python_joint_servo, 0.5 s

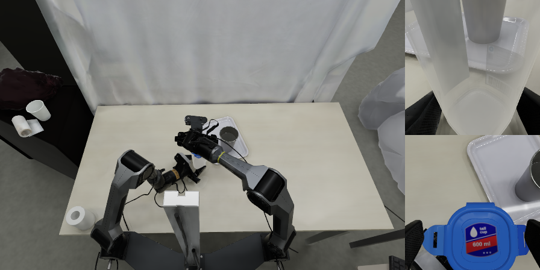R joints 50 110 -96 -31 64 66, 362 -4 207, 53 -2 -85, -9 -100 -3, 98. L joints -33 128 -40 16 -65 -2, 346 -2 32, 62 -70 -35, -75 -66 -1, 70. Camera -119 -32 990, 54 1 -84, 1 -100 0
right.servo_j([0.878, 1.918, -1.671, -0.539, 1.109, 1.160])
right.gripper.move(0.098)
left.servo_j([-0.584, 2.241, -0.705, 0.284, -1.133, -0.029])
left.gripper.move(0.070)

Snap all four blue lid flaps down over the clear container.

right.servo_j([0.877, 1.923, -1.663, -0.556, 1.110, 1.162])
right.gripper.move(0.099)
left.gripper.move(0.055)
